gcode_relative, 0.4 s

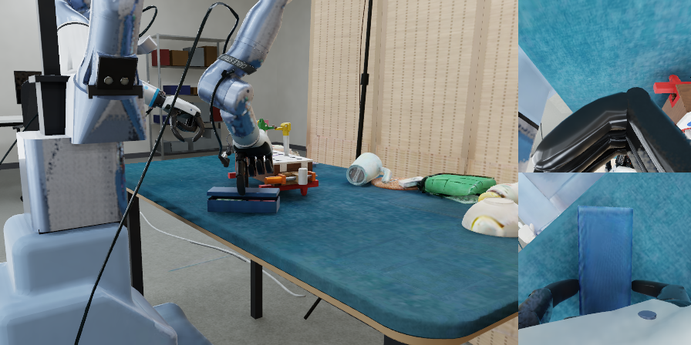R 273 -125 49, -20 16 -97, 63 77 0, 53, tips -8 88 125, -23 130 146, -25 79 89, -39 79 74, -58 82 68. L 298 224 126, -9 -57 -82, 99 -16 0, 25, tips 3 96 120, 24 117 143, 24 77 87, 39 75 74, 56 75 66. Camera -234 -966 266, 54 82 -18, 84 -55 0

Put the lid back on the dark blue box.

T1 G91 G1 X-0.6 Y0.0 Z-2.9 A-0.3 B0.5 C-0.1 S5.3
T2 G91 G1 X0.0 Y0.0 Z0.0 A0.0 B0.0 C0.0 S30.8
